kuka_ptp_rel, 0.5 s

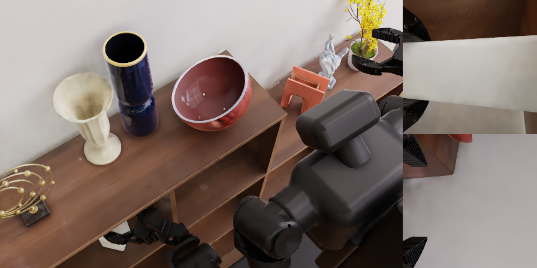R joints 32 -28 -110 -158 -117 76 4, 264 -329 541, 92 25 -30, 27 -96 1, 105. L joints 33 20 6 -114 26 -5 39, 379 468 202, 79 58 -17, 59 -81 0, 76. Camera -169 522 1539, 40 -29 -87, -59 -81 0

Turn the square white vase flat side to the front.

L: PTP_REL {A1 7.73, A2 7.89, A3 5.25, A4 1.48, A5 6.71, A6 -5.52, A7 -17.27}
L: GRIP(34.3)
